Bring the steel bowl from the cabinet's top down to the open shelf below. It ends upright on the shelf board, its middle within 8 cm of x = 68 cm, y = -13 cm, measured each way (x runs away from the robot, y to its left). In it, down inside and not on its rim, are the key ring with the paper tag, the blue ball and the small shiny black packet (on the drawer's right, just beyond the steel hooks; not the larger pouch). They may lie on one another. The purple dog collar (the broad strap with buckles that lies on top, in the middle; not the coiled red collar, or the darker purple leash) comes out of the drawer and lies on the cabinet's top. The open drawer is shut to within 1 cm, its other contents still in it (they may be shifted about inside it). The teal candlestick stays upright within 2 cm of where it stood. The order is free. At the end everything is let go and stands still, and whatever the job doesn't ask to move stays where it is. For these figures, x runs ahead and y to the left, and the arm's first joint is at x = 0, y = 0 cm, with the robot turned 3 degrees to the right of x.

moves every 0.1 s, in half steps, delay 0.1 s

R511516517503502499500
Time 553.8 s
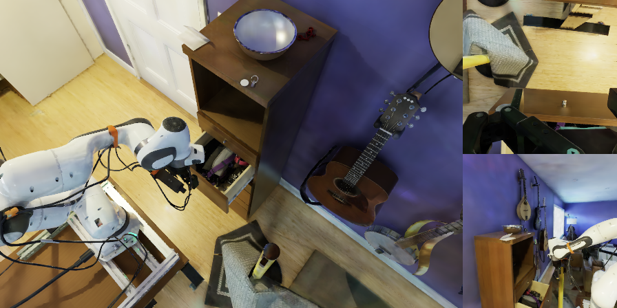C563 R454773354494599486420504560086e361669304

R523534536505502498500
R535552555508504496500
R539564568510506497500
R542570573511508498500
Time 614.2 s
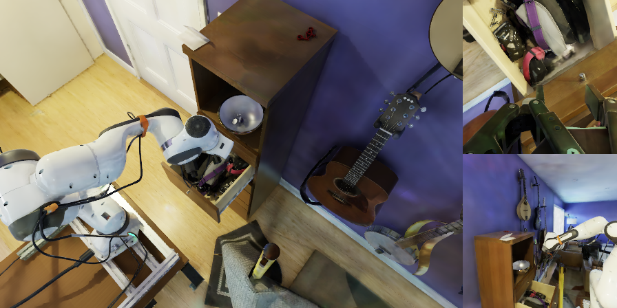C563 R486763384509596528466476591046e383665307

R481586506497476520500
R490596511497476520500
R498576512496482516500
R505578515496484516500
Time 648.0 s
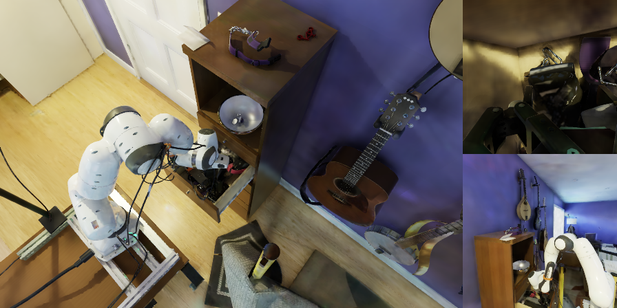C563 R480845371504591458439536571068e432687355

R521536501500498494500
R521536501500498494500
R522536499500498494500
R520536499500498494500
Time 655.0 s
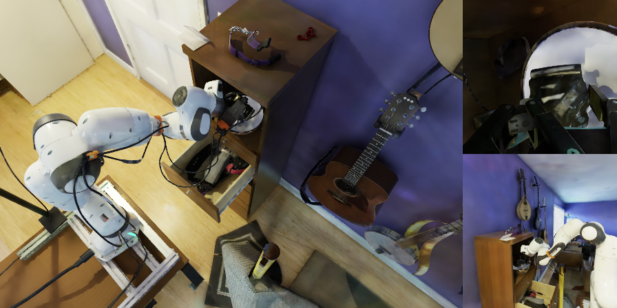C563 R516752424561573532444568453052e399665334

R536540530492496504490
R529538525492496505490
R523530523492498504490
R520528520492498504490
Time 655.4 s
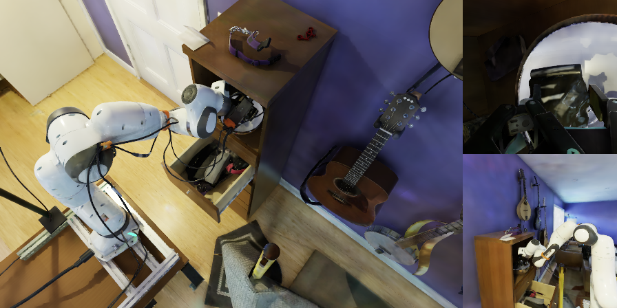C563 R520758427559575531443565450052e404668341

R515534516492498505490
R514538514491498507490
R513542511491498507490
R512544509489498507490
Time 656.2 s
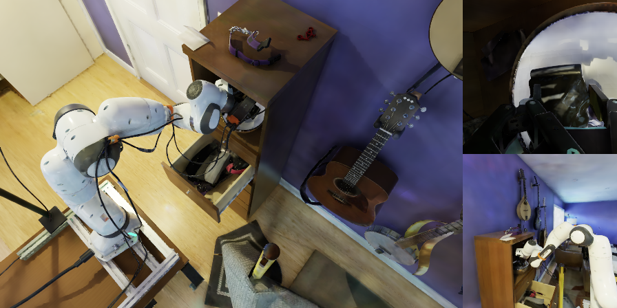C563 R523761431557577529442563448052e406669345

R509538499494500506490
R507538498494500506490
R505538498494500506490
R505538498494500506490
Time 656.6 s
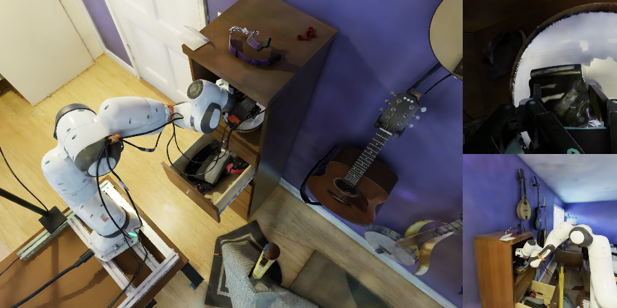C563 R523761431557577529442563448052e407670345

R505538498494500506490
R505538498494500506490
R505538498494500506514
R505538498494500506513
R505538498494498506513
R504532499494498506507
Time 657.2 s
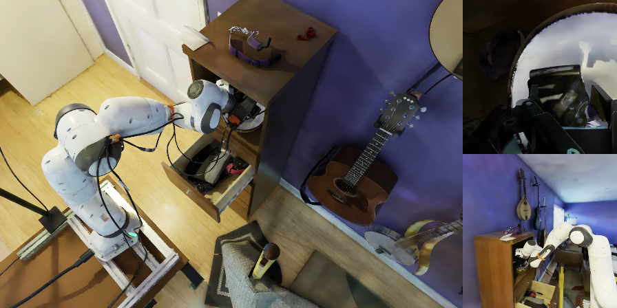C563 R523763431557577528442562448061e407670346

R506516500
R504500499
R501492498
R499490497
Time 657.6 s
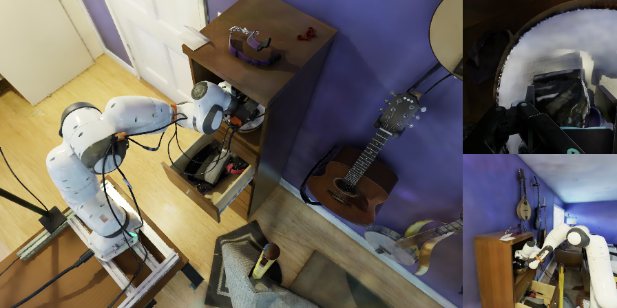C563 R524767431555579527440559446065e409671348

R499488497
R499488497
R498490499
R486460491506500494500
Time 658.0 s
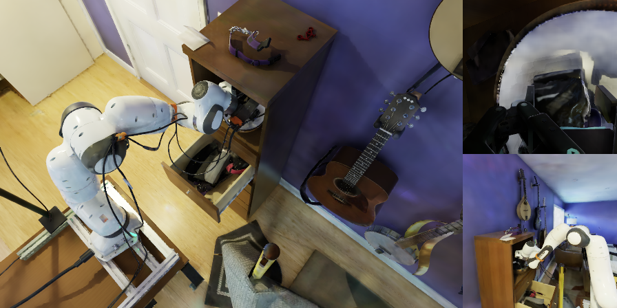C563 R524767431555580526441559445065e409671348

R475432480512500490500
R456404463518502485500
R437392445523506483500
R420416428521510490500
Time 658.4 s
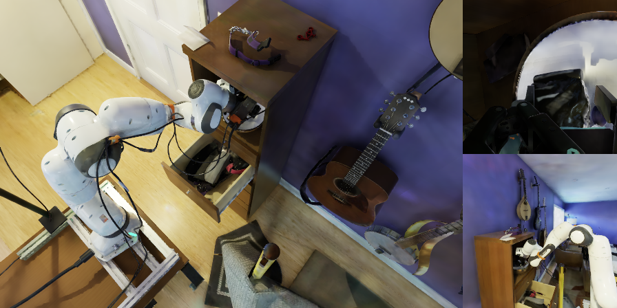C563 R524758430559575529444564448065e406669343

R405444421517512500500
R405470423513514505500
R405490423509516510500
R408500420507518511500
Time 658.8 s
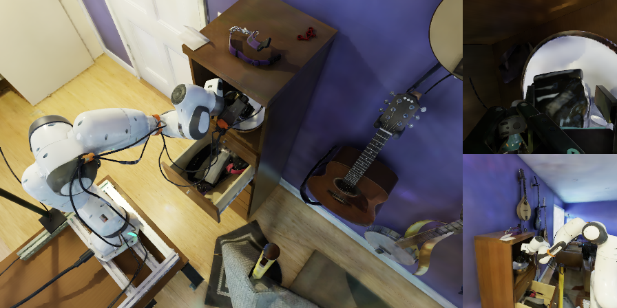C563 R515748420562572531443569455065e395665330

R409504418506518513500
R426504435505514508500
R426508435505516508460
R427514431505520510460
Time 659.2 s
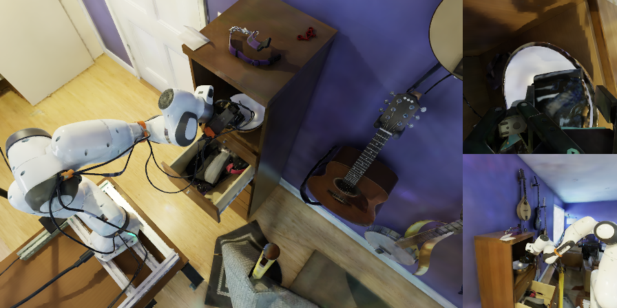C563 R505747410561575527436566461064e386664320

R424520423504522512460
R436516436505518510460
R438526437507522511460
R439536435508526514490
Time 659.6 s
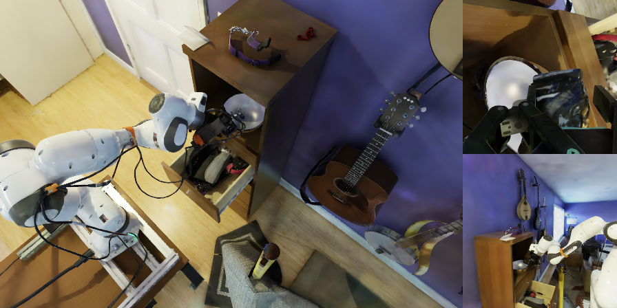C563 R497749400559578521429562466062e379664312

R436548430506530517490
R448540445508524514490
R451544448508524514490
R451550446507528515490
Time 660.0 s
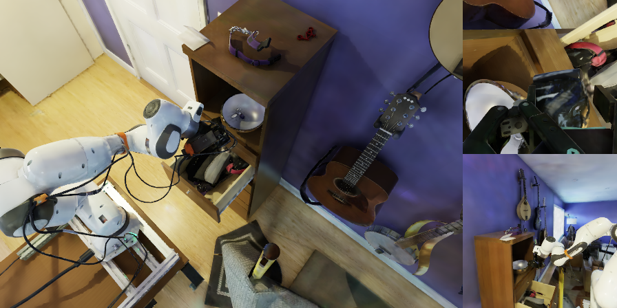C563 R491755391555582515422557475062e374666308

R450562439508532518490
R461546456508526514490
R459548455508526514490
R458550453508528514490
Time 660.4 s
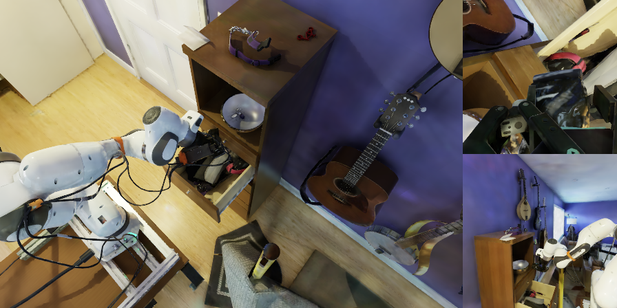C563 R486763383550586510415551486062e371666305

R452560444507532515490
R462544458507524511490
R461546456507526511490
R460548451508528514490
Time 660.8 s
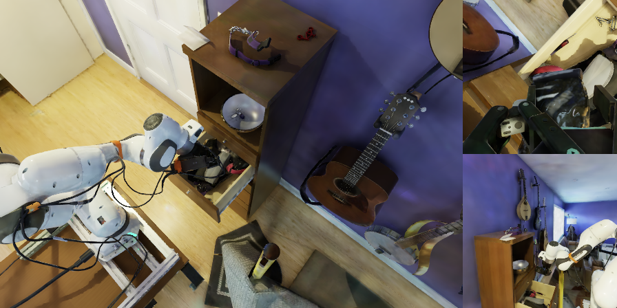C563 R481771376544590504410544497062e370667305

R455558443507532515490
R464544457507526511490
R463546457507526511490
R460550453508530514490e494508476
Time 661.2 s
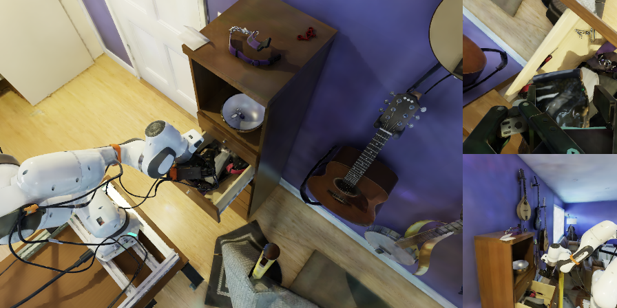C563 R476778369538593500408538508062e368667304

R455560443509534516490e496508477
R464544459509526512490
R464546459509526512490
R461550456506528513490
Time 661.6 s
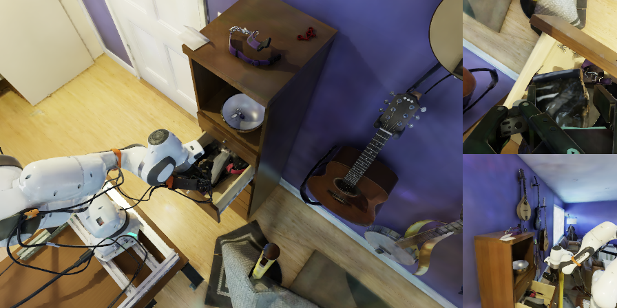C563 R471786361530595496407530521062e368668303

R455560448507532515490
R456572446506536517490
R458580451506536519490
R463586455506536519490
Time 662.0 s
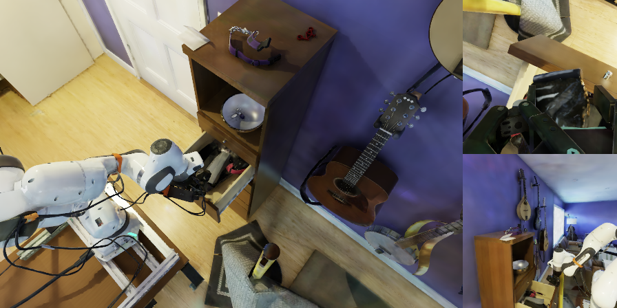C563 R466793353522597494408523532062e369667304

R472594466506536517490
R481600476506536517490
R484606479505536517490
R492584486504528512490
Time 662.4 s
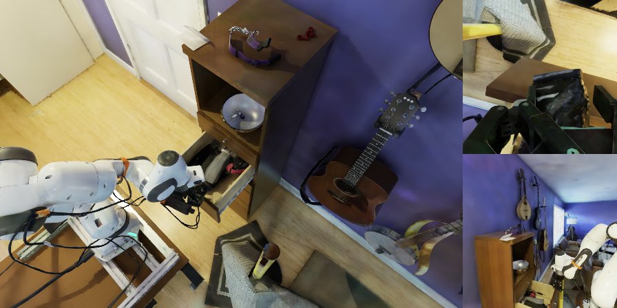C563 R461805347511599493413513547062e376665308

R502588494502528511490
R509590503502528511490
R514580509501524509490
R527578525501518504490
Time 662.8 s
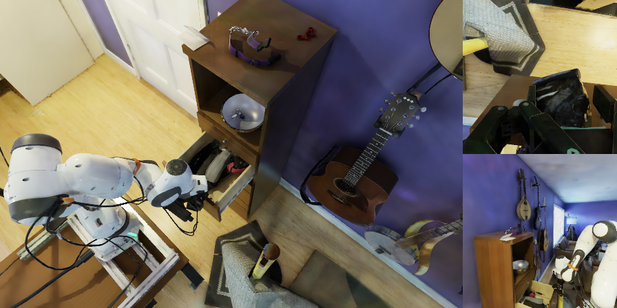C563 R459815346503600495419505558062e388664317

R545570540502512501490
R564548557504506495490
R583530571507502488490
R574516561505498487490
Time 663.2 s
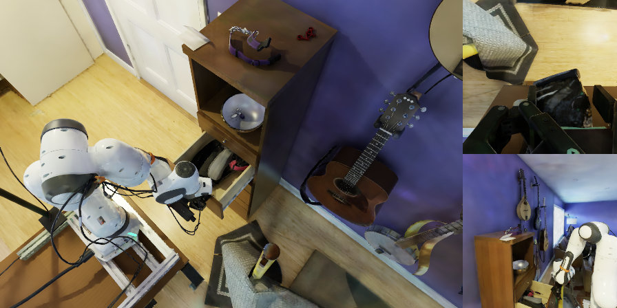C563 R462824351499600498423501564061e401665329

R578508567506498483490
R577506569509498482490
R574504565509498480490
R578504571512498479490
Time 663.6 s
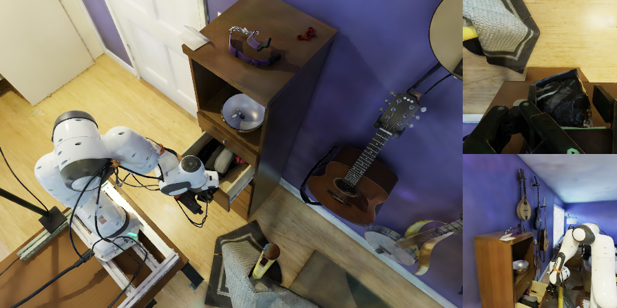C563 R471825361505600502423503564061e407668338

R584502573513496477490
R586502574513496477490
R590502575513496477490
R591502578513498477490
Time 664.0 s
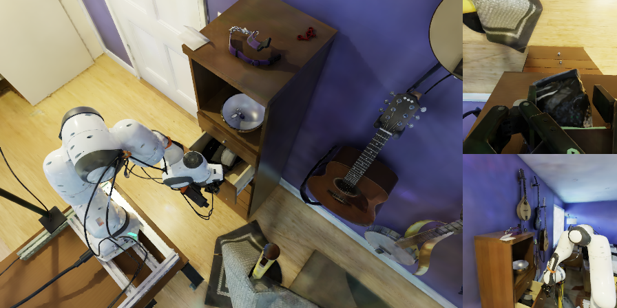C563 R478825371512599508422504563061e411670342

R590502575513498477490
R591502578515498478490
R591502578515498476490
R589502577515500478490
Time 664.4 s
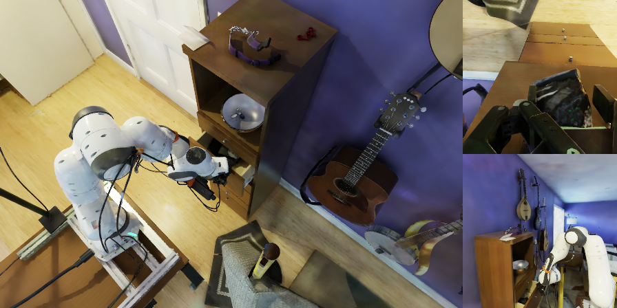C563 R488825381521597515422507562061e417674345

R588502575515500478490
R582502572514500480490
R577502564513500481490
R567504556511500483490
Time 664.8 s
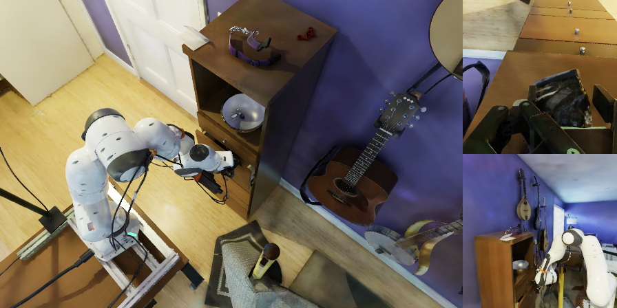C563 R497825391528593522422509562061e424678346

R553504541507500486490
R545504534507500488490
R542500530507498488490
R546498536507498486490
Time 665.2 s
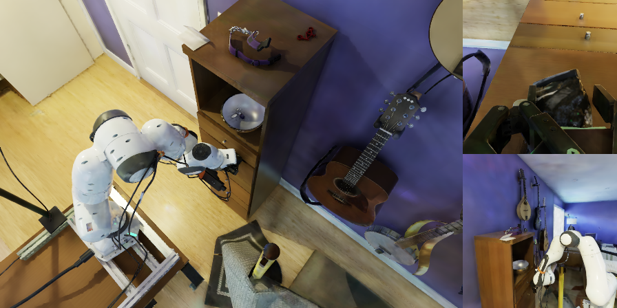C563 R501826396531592524423510563061e428681346

R550496539507498486490
R552496544507498486490
R555494548507496486490
R557490553508496484490
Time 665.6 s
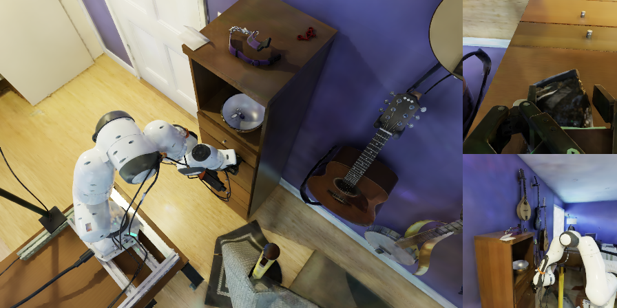C563 R502827396532591525423510563061e430682346

R557488553508496484490
R556486552510496484490
R554482551509496486490
R554480551507496486490
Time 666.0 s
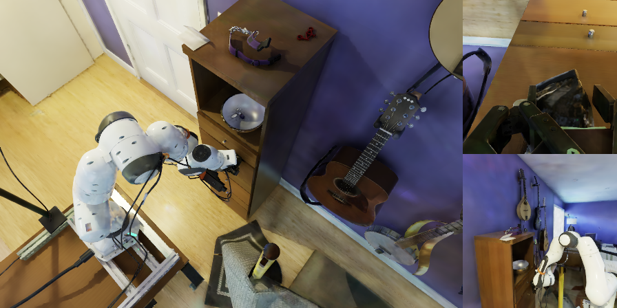C563 R502828396533591525423510563061e431683346

R552480551507496486490
R552478551507496486490
R552478551507496486490
R552478551507496486490
R550478550507496486490
R539482538507496486490
R529486525507496486490
R519492513507496486490
R506496500507498486490
